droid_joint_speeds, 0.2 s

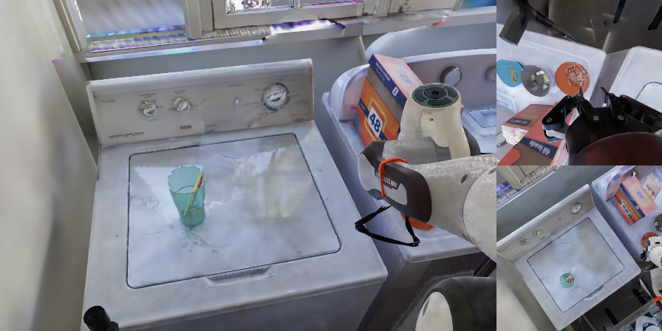R joints -2 -4 -21 -129 -16 136 -29, 498 -257 107, 9 -25 -96, -24 93 -27, 46. Camera 24 214 804, 67 -12 -73, -18 -98 0

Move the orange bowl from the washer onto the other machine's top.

[0.00, 0.02, 0.00, 0.02, 0.02, -0.01, -0.01, 0.47]
